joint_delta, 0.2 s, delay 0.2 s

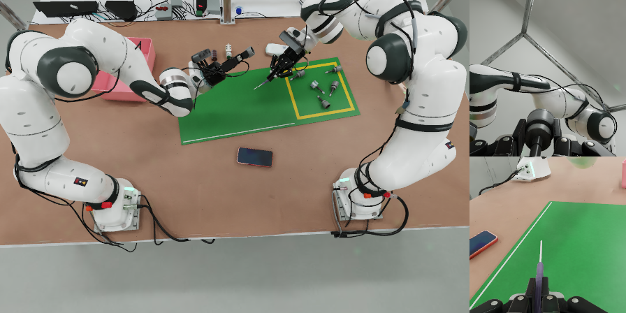R joints 21 36 -7 -101 59 97 -133, 478 -172 145, -50 71 -49, 85 51 -12, 10. L joints -19 32 -23 -124 -137 85 123, 422 -47 359, 13 -83 55, -74 29 60, 32. Camera -174 26 1018, 31 -2 -95, -4 -100 1

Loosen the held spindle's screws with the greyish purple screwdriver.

R534381470451446504663490 L480482519492482500682468
